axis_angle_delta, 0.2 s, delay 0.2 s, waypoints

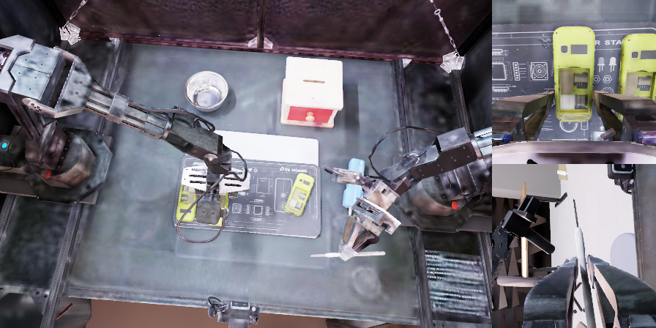R -194 -193 183, -75 58 -33, 40 0 -92, 7. L -49 74 35, -14 -2 -99, 1 100 -2, 46. Camera -293 4 865, 37 1 -93, 7 -100 2

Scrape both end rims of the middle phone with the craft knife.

right position: 0.0 0.1 0.2; rotation: 0.48 0.29 -0.83 0.9; gripper: 0.0
left position: 0.5 0.4 -0.9; rotation: 0.89 0.18 0.42 1.9; gripper: 0.1
